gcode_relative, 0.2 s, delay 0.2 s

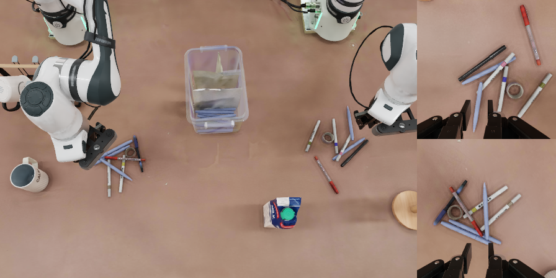R 556 -320 147, 0 -1 -100, 82 -58 0, 26. L 477 519 144, 2 4 -100, 10 -99 -4, 26. Camera 860 38 1059, -35 -1 -94, 1 100 -2

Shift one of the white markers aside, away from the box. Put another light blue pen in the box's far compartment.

T1 G91 G1 X0.1 Y0.3 Z0.0
T2 G91 G1 X-1.5 Y0.8 Z0.4 A0.1 B-0.2 C-0.2 S26.2
